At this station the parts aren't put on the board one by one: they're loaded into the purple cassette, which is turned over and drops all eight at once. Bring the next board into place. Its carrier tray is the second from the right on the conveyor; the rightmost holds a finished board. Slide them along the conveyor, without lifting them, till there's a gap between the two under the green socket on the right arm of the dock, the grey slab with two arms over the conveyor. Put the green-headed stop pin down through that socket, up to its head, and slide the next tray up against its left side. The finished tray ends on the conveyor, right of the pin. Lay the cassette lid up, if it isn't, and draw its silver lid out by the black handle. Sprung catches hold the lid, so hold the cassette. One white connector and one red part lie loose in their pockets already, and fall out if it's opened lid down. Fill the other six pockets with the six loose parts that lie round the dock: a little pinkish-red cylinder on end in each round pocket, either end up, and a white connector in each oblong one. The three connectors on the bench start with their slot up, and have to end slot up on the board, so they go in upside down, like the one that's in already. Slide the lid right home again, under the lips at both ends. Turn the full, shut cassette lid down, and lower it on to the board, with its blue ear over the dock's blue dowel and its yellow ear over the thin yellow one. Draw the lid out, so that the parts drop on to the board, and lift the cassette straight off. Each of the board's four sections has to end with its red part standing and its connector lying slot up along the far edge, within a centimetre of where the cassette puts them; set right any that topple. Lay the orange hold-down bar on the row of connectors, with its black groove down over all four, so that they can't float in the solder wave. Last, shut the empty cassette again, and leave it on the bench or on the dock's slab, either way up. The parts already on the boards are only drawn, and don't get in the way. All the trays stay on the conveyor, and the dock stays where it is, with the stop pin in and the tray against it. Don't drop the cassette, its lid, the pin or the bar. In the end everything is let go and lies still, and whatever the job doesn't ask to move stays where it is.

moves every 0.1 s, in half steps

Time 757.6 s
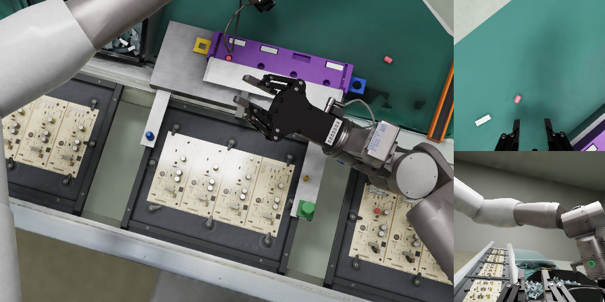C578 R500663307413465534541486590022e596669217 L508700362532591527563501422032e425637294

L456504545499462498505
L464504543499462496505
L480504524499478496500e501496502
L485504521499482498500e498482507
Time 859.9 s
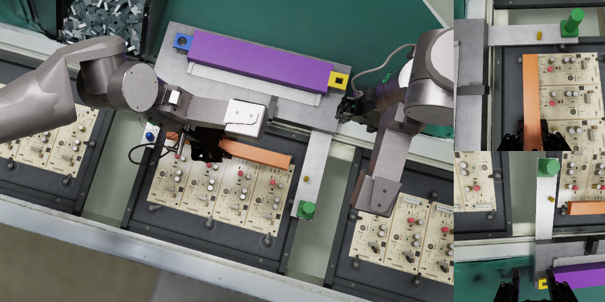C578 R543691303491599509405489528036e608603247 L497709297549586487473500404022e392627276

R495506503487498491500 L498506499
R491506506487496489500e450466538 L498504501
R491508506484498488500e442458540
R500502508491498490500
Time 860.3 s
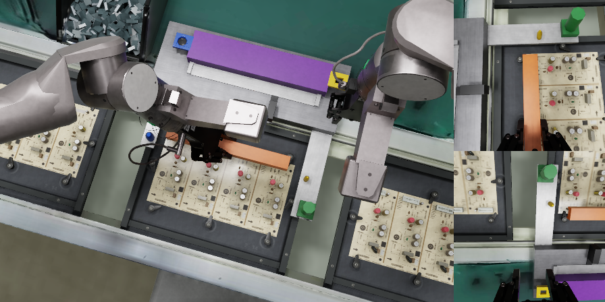C578 R541692303498600500404498526036e600598253 L497710297549586487473500404022e392627276

R504502507
R504502501e494490502
Re494490502
hold
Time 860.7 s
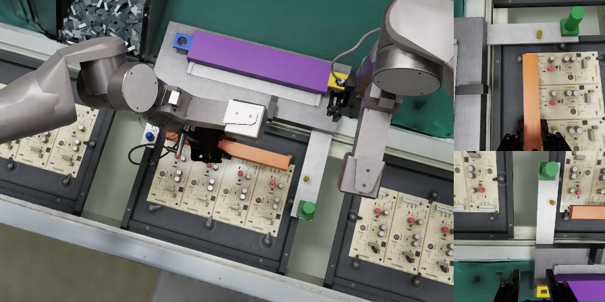C578 R542692304499600499403499526036e598597254 L496710297549586487473500404022e392627276

hold
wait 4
L499504498
L499508498501500504490
L499510498
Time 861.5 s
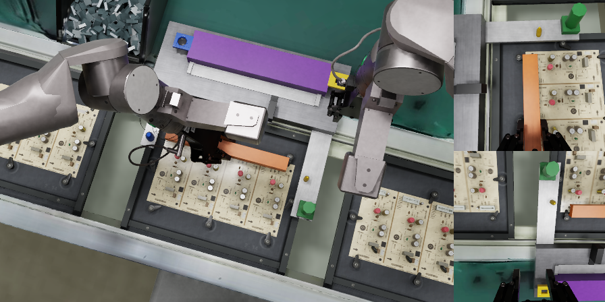C578 R542692304499600499403499526036e598596254 L496711297548587487473500404022e392628276

L502510499
L501510502
L500512500
L499506498
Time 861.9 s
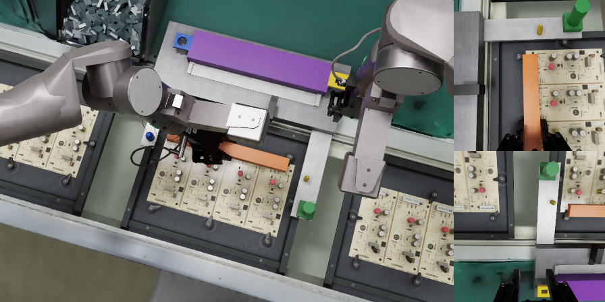C578 R542692304499600499403499526036e597596255 L497713297548587487473500404022e393628277

hold
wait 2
R477502506 L499502498500500500514
R454504512 L498502501500500500512
R443506513 L487476512499500498514
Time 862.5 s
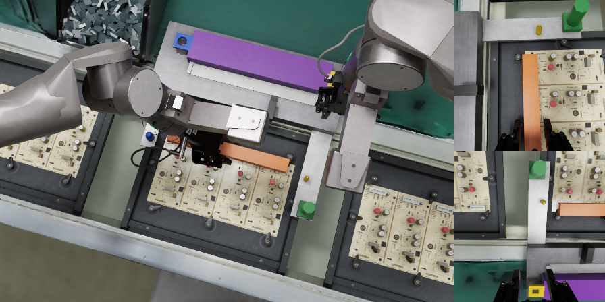C578 R536692305499600499404499526036e594596257 L496713297548587486473500404032e392628276

R449506511e447484527 L475448521499500496506
R463504508e453476519 L477444529
R470502512 L489452544500498494517
R465504516 L497456559499500490517
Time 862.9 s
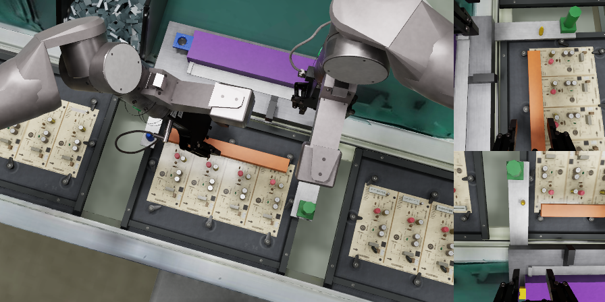C578 R528693307499600499403499526036e585594261 L493704302551585485472499404046e390624274

R461504510 L497460567499498490511
R459506509 L497464567499498488519
R457506509e457500516 L500464570499498488517
R461506508e460498513 L497470567499498490511
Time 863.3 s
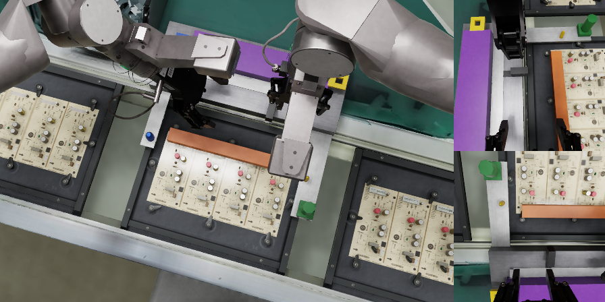C578 R520694309499600498403499526036e578595264 L492698314557580484473499404068e391624276

R464504512 L500476568499500488500e516514514
R462502514 L500484568499500488500e519518516
R463504508 L499488566497498488500
R478504504 L500492537498498492500
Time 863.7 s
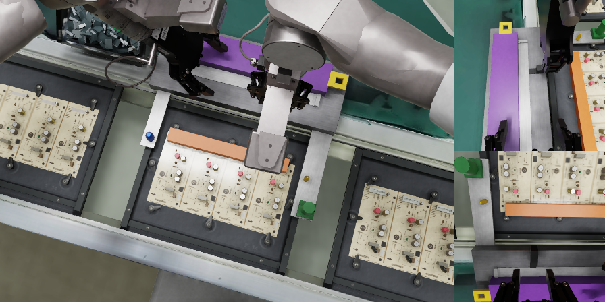C578 R514694312499600499403499526036e572596266 L492695326563576482473500404069e394626279

R492504500 L499496533498498494500
L500498531498500494500
L499498535498498494500
L501498527
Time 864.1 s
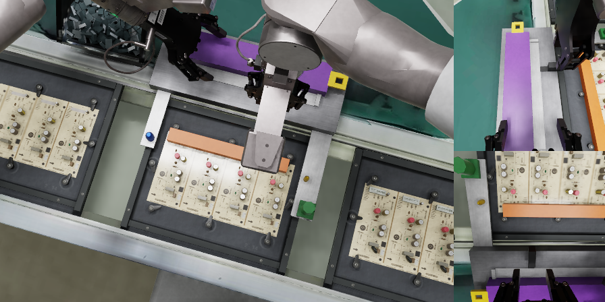C578 R513695312499600499403499526036e571596266 L491695332566573482473500404069e397627281

L500498523499500496500
L503496518
L501496518499500496500
L502496516
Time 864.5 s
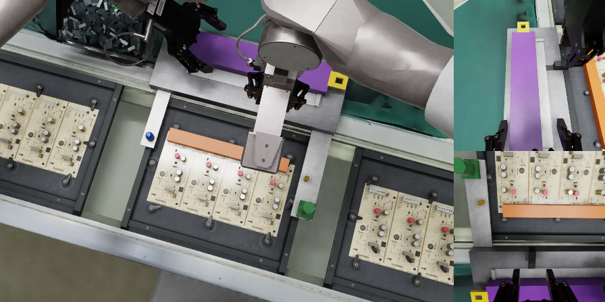C578 R513695312499600499403499526036e571596266 L491695335567572481473500404069e399628282

L500496516501498496500
L502496514
L501496510e506492507
L501496504e503490505
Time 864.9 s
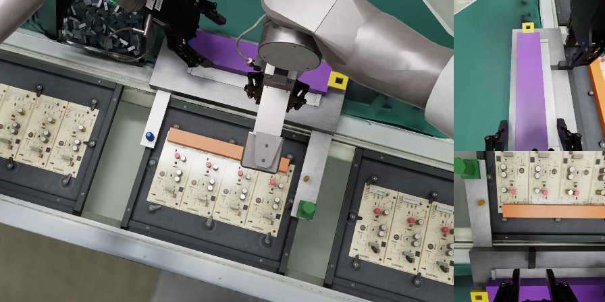C578 R513695312499600499403499526036e571597266 L491695337568571481474500404069e399628283

hold
hold
L501496502
L501496502
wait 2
R500524500 L518516497
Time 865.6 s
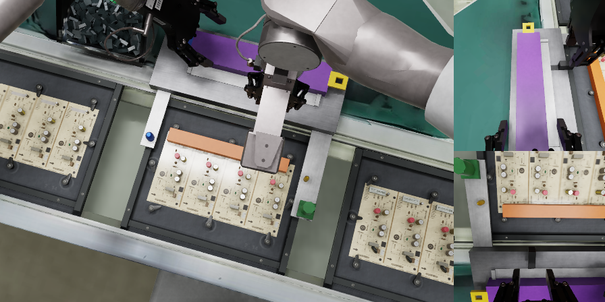C578 R513695312499600499403499526036e571597266 L492695337568571482474501403069e400628284

R498550501 L533534493
R499554496 L535540484
R499544496 L526534487
R500534500 L521528492
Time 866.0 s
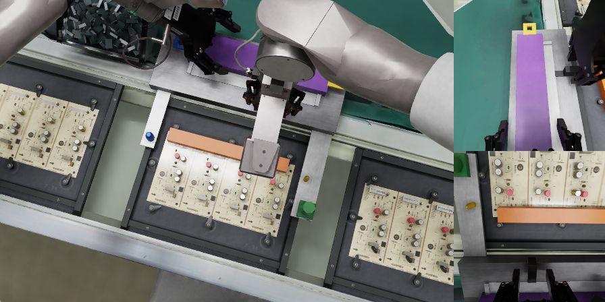C578 R513704312499600499403499526036e570602268 L498700336569571482474501403069e403630285

R501532498e503534503 L519526493
R501518498500500500465e507526502 L511518493498502501460
R499508496498502501465 L503508495498502499460
R500500500500500500477 L499504498498500501460
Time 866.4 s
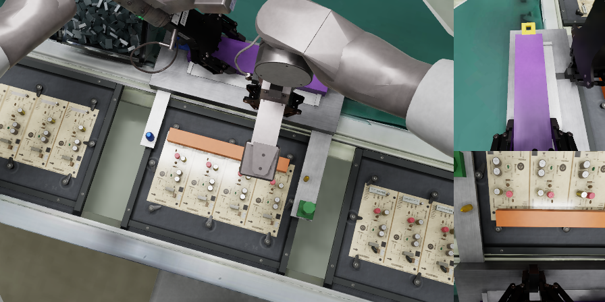C578 R513707311500600499403500526012e570606268 L499703335569570481473500404050e404631286

R498500501500500500489 L500502500500500500460
R500500500500500500489 L500502500500500500460
R500500500500500500489 L499502498500500500460
R503500512 L499502498
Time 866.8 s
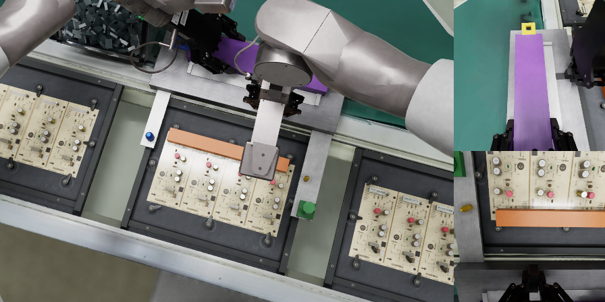C578 R513707312500600499403500526012e570606268 L499703335569570482473501404050e404631286

R505500519 L499502498
R506500523 L501504496
R507500519 L502504493
R506498515 L503502495
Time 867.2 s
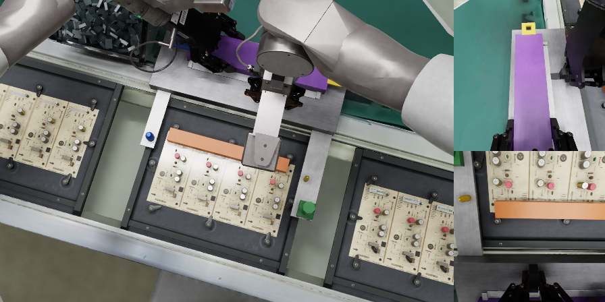C578 R513707314499600498403500526012e569607268 L499703336569570482474501403050e404631286

R506498515 L503502495
R507500519e502514501 L501504496
R507500519e502514501 L501504496
R507498517 L501502496
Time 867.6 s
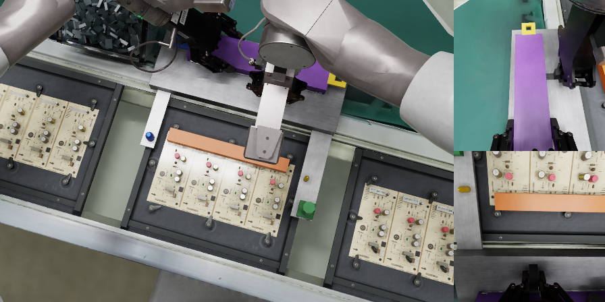C578 R514707317500600498403500526012e568609268 L499703336569570482474501404050e404631286

R506498513 L500502494
R504498507 L501504496
R501500504 L501504496
R503498503 L501502496
R503498503 L501502496
R503498503 L501504496
R503498503 L501504496
R503498503 L501502496
R503498503 L501502496
L501504496
L501504496
L501502496
L501502496
L501504496
R501500502500502500516 L501504496
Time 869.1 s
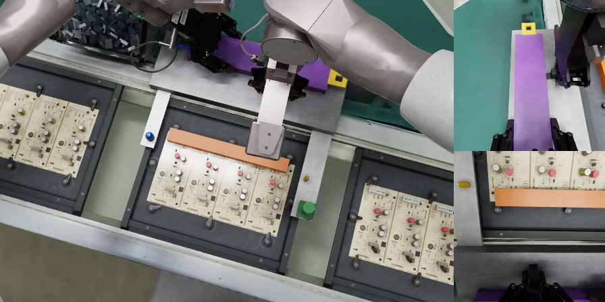C578 R515707318499600499403500526012e568609269 L499703335569570482474501403050e404631286

R501500502500502500516 L501502496
R500500500500500500514 L501502496
R496502493 L501504496
R494504491 L501504496
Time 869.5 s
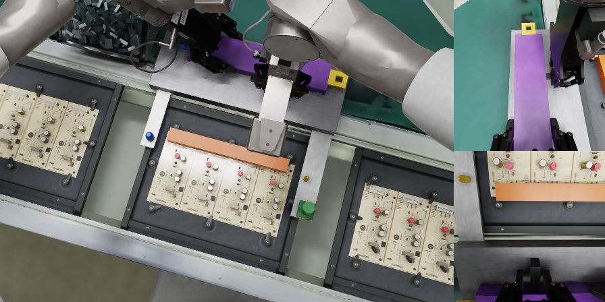C578 R516707320500600500404500527027e569608268 L499703335569570482474501404050e404631286

R494504491 L501502496
R494504491 L501502496
R494474491 L501504496498500501521
R494444491 L499504498498500501521
R490450494 L499502498498500501518
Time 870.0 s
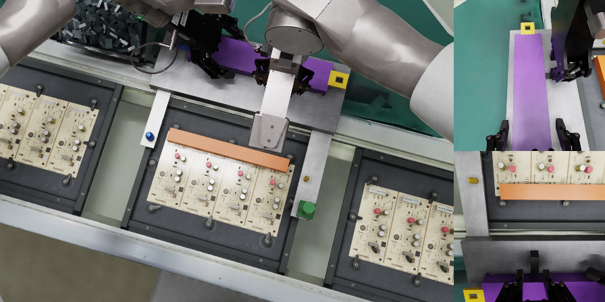C578 R516700320500600500404500527027e570605268 L499703335569570481473500404067e404631286

R492448494 L483476505
R493436489 L465450509
R492452494 L471446516
R492486494 L491458513
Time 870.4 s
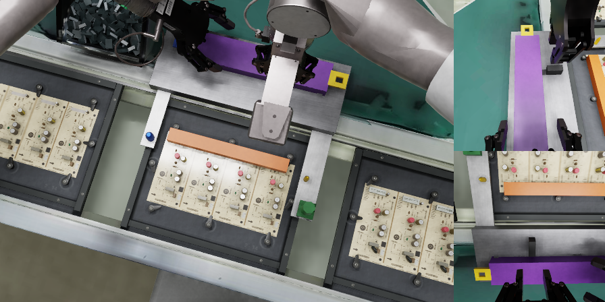C578 R516690320500600500404500527027e571599267 L495696336568570480473499404069e401628284

R493506489e489486499 L501470504
R493506489e487482499 L499474504
R496502493 L499478504
R494502493 L499482504
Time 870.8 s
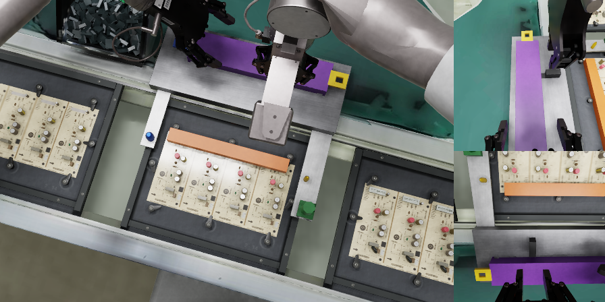C578 R516690320500600500404500527027e570597267 L495692336568570480473499404069e400627284

R491504490 L499482504
R494504491 L499482504
R494504491 L499482504
R494506491 L499488502e498484501
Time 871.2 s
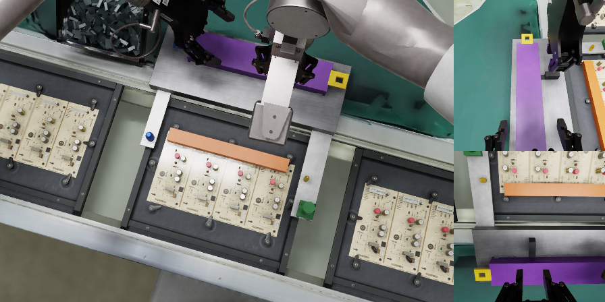C578 R516690320500600500404500527027e570597267 L495689336569570480473499404069e400626284

R494506491 L499494502e499486502
R494504491 L499500502
R493504489
R493504489
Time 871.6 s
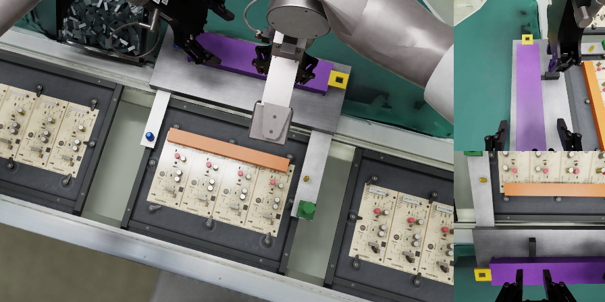C578 R516690320500600500404500527027e570597267 L495689336569570481473499404069e400624284

R493506489
R494506491
R494504491
R494504491
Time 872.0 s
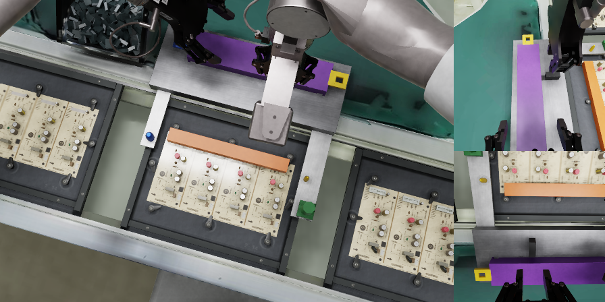C578 R516690320500600500404500527027e570597267 L495689336569570481473500404069e400624284

R494506491
R494506491
R494504491
R494504491
